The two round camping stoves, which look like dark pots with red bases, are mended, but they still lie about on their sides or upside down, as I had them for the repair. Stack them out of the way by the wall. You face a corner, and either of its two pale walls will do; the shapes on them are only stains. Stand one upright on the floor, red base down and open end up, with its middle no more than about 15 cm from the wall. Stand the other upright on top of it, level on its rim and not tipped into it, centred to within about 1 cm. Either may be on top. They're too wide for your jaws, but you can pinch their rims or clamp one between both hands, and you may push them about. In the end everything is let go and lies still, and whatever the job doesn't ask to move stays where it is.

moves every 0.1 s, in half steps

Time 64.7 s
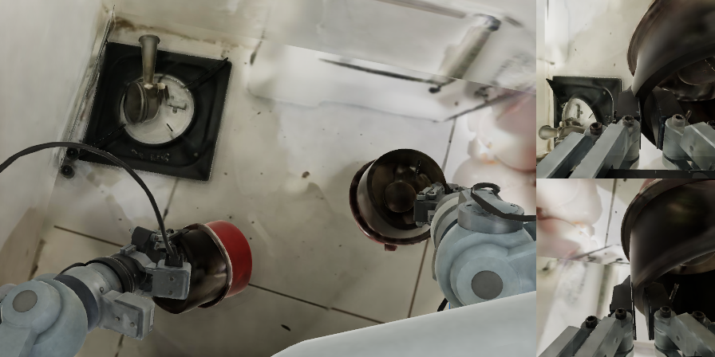C576 R556746306507588547400507503008e630644291 L472775296544577547488556418009e415681181

L500500500500500500493
L500500500500500500493
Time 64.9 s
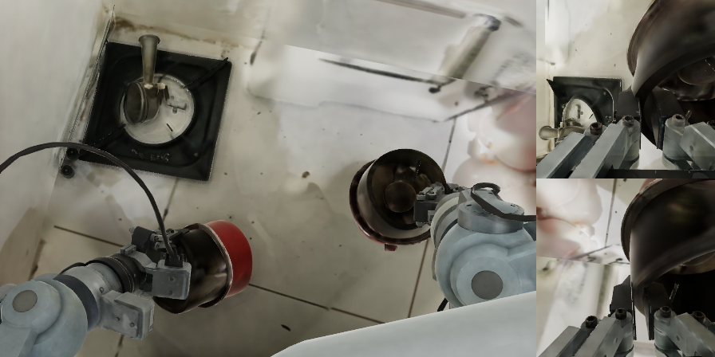C576 R556746306507588547400507503008e630644291 L472775296544577547488556418009e414681181

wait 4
L515500506497512510493
L529500509494526519493
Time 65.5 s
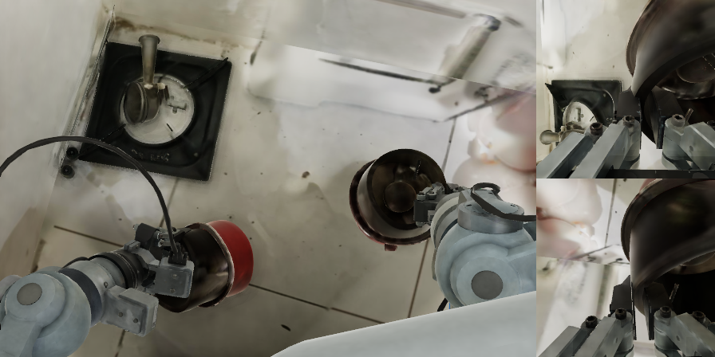C576 R556746306507588547400507503008e630644291 L473775297543580543480554418008e414682184

L541498510494530523493
L541500508494530523493
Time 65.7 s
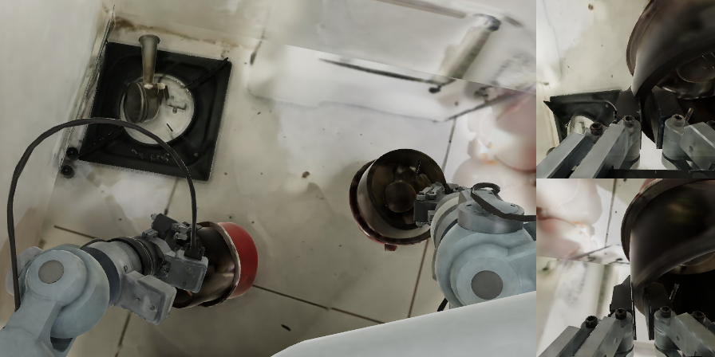C576 R556746306507588547400507503008e630644291 L477776298539585536467550420008e414685190

L542502504496528524493
L542502500498528524493
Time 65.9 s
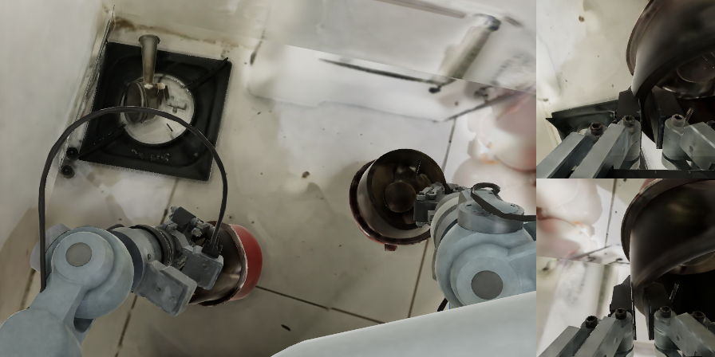C576 R556746306507588547400507503008e630644291 L481776298535588531454545423008e415687195

L543504496500530522493
L543506494500530522493
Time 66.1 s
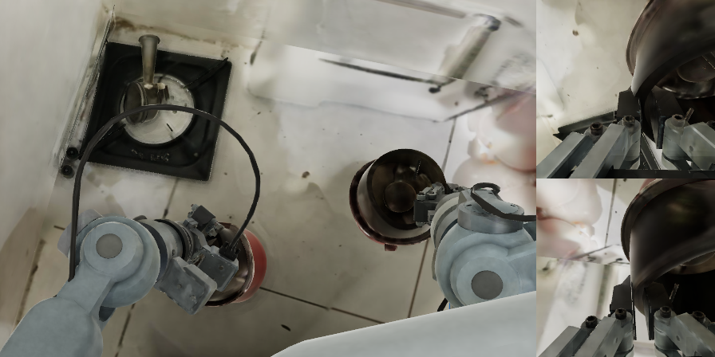C576 R556746306507588547400507503008e630644291 L484776298530591527442540429008e417689200

L541506488499530524493
L542506484501530524493
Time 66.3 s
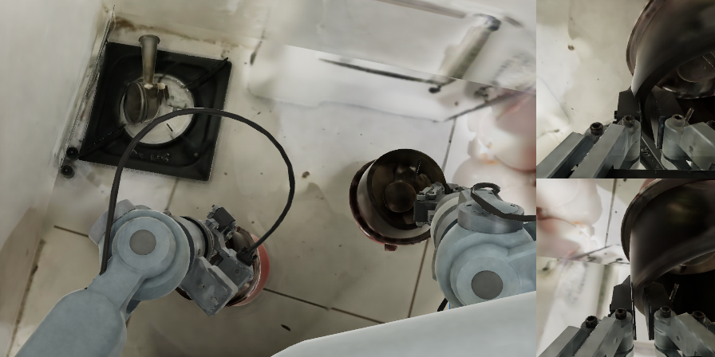C576 R556746306507588547400507503008e630644291 L488777296524594524431534436008e419691204

L538506480504530523493
L538504480504530523493
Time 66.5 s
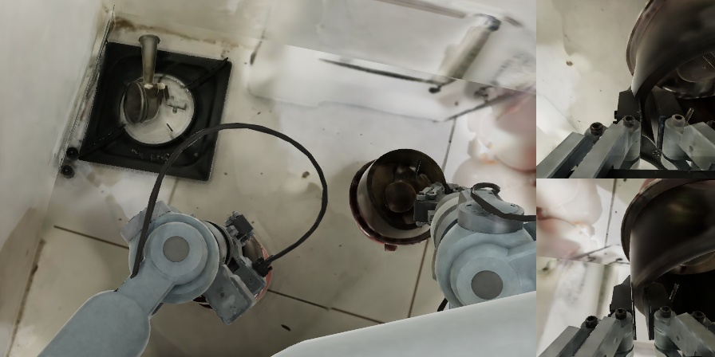C576 R556746306507588547400507503008e630644291 L491778294518596523422528444008e421693207

L537500476506528523493
L537496478508528521493
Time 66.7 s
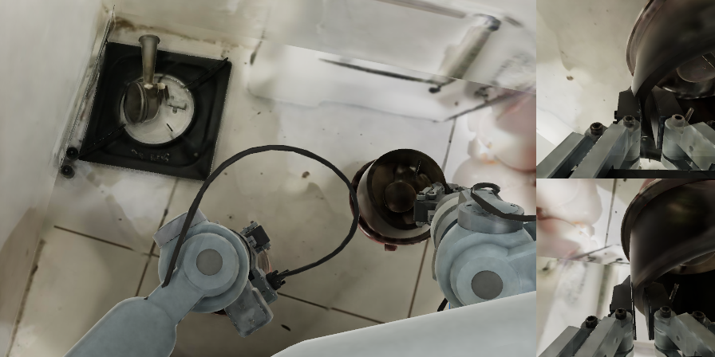C576 R556746306507588547400507503008e630644291 L493779292514596523416524451008e422694209

L524496486505518511493
L519494488505516511493
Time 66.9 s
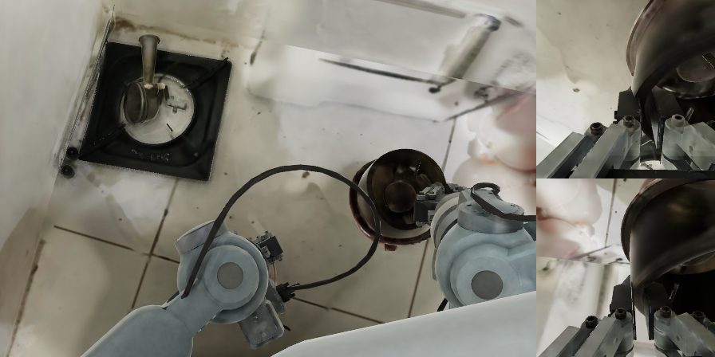C576 R556746306507588547400507503008e630644291 L496779290510597524411519459008e423695210

L513494487508518515493
L522494482507518511493
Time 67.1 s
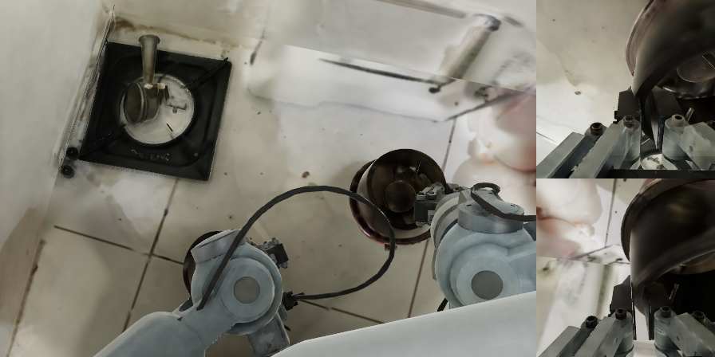C576 R556746306507588547400507503008e630644291 L497779288506596526407515466008e424695210

L515496490503510506493
L509496495503508506493
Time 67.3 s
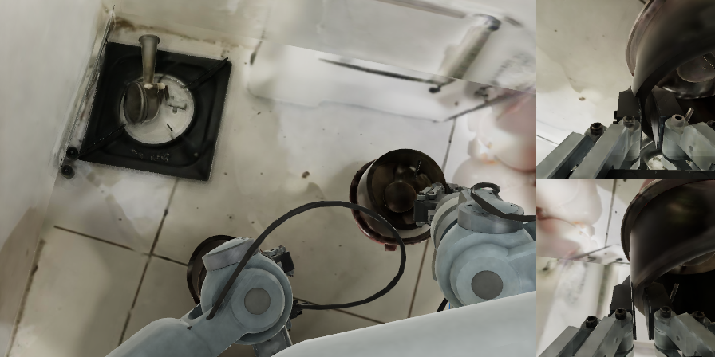C576 R556746306507588547400507503008e630644291 L498779287505596527406513469008e424695210

L509494495505510507493
L509496489505510507493
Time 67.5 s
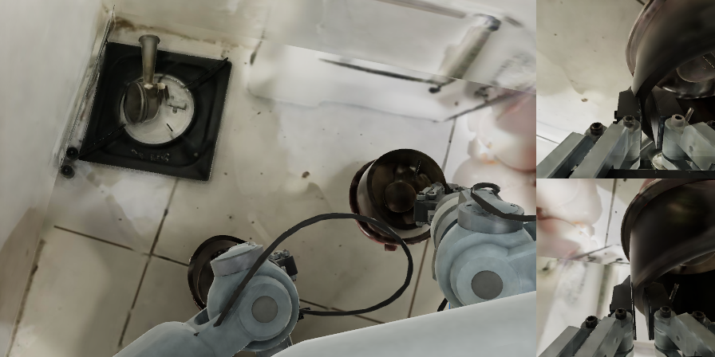C576 R556746306507588547400507503008e630644291 L499778286503596529404511473008e424695211

L509496489505510507493
L509496487505512509493
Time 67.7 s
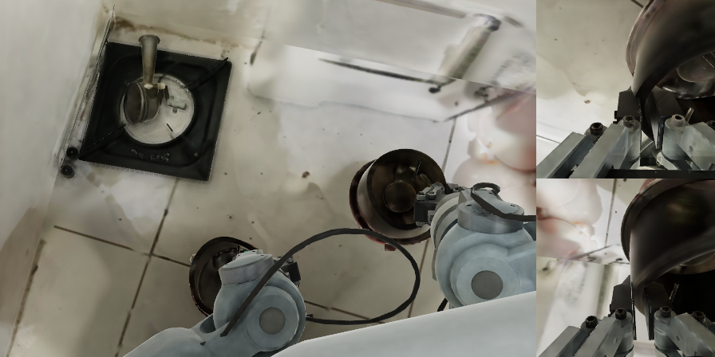C576 R556746306507588547400507503008e630644291 L499778285501595530403509477008e424695211

L507496491504508504493
L506496497
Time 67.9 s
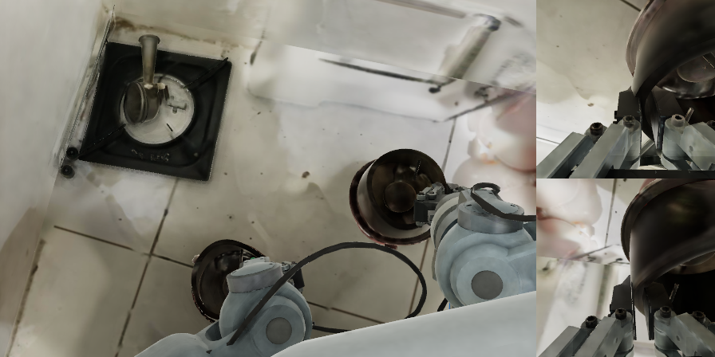C576 R556746306507588547400507503008e630644291 L500778284501595531402508480008e424695211

L502496502
hold
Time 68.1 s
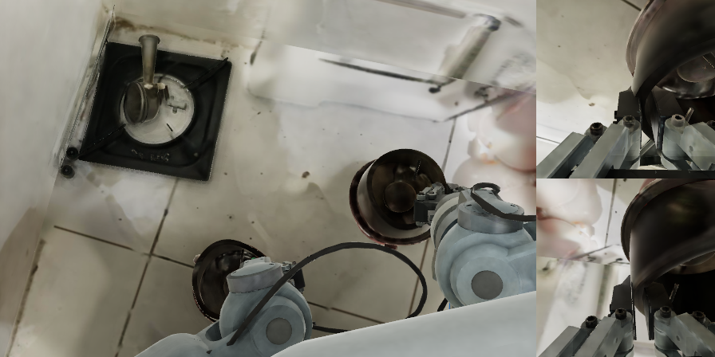C576 R556746306507588547400507503008e630644291 L500778284502595531402508480008e424695211

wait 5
L495490528498502496493
L492480557499502490493
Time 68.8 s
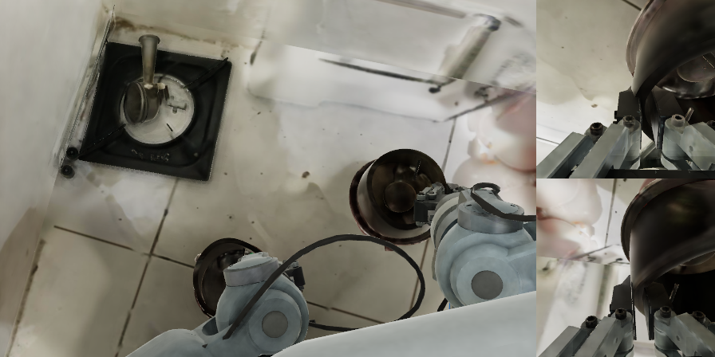C576 R556746306507588547400507503008e630644291 L501777286504595530402511481008e424695212

L483472583501502488493
L486482559499502494493
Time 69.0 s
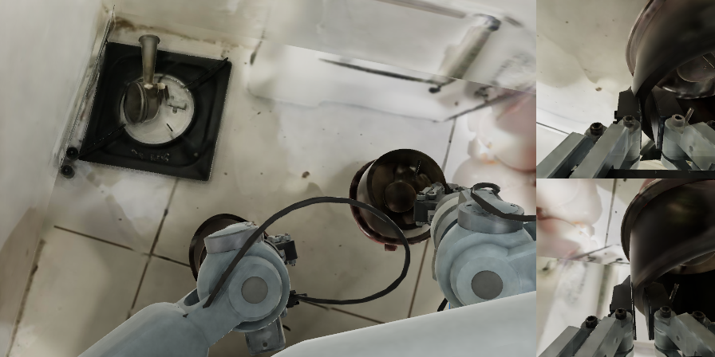C576 R556746306507588547400507503008e630644291 L499774293508595529403514482008e422694215

L492486557500504496493
L501486564499506494493
